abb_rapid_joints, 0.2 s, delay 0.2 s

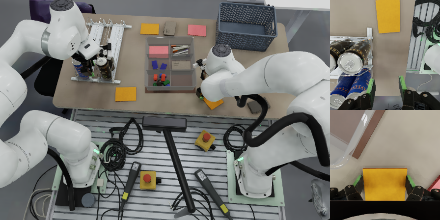R joints 30 -13 7 -159 2 148 0, 305 -186 4, 0 0 -100, 60 -80 0, 75. L joints -16 -48 1 -154 2 106 69, 290 337 190, 0 0 -100, -99 -11 0, 46. Camera -281 -1 1082, 41 2 -91, 6 -100 1
T_ROB_R: MoveAbsJ [30.3,-12.6,7.1,-159.0,1.9,148.2,0.2], vmax, fine, tool0;
T_ROB_R: g_MoveTo 74.8;
T_ROB_L: MoveAbsJ [-15.9,-47.8,1.5,-154.4,2.1,106.4,68.9], vmax, fine, tool0;
T_ROB_L: g_MoveTo 45.6;

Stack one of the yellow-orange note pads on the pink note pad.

T_ROB_R: MoveAbsJ [30.6,-19.4,6.8,-157.3,2.5,139.7,-0.3], vmax, fine, tool0;
T_ROB_R: g_MoveTo 64.6;
T_ROB_L: g_MoveTo 45.5;
